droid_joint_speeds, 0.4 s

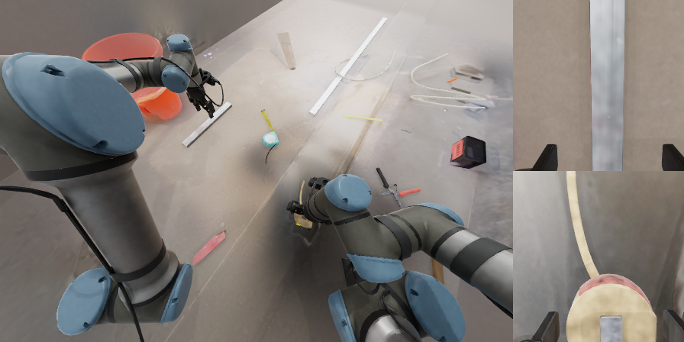R joints 107 -107 150 -132 -89 37, 212 -178 55, 0 0 -100, -35 -94 0, 87. L joints -88 -130 -76 -65 92 36, 725 282 73, 0 0 -100, -56 -83 0, 87. Camera 122 1 650, 43 1 -90, 1 -100 -1

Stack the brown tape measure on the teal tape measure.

[0.00, 0.02, 0.01, -0.03, 0.00, 0.00, 0.00, 0.00, 0.00, 0.00, 0.00, 0.00, 0.00, 0.01]
